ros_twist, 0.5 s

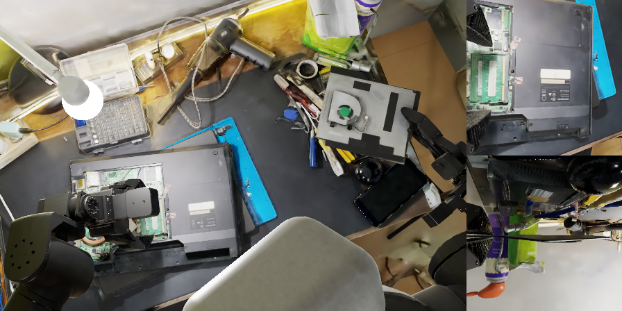R 298 -442 68, 96 29 -4, 3 2 100, 2. L 315 130 70, -11 -39 -91, -96 29 -1, 77. Camera 159 16 1155, 18 -8 -98, -40 -91 0

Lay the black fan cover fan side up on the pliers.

right_twist: {linear: {x: -0.002, y: 0.003, z: -0.023}, angular: {x: 0.00, y: 0.00, z: 0.00}}
right_gripper: {position: 0.000}
left_twist: {linear: {x: -0.001, y: -0.001, z: -0.016}, angular: {x: 0.00, y: 0.00, z: 0.00}}
left_gripper: {position: 0.079}
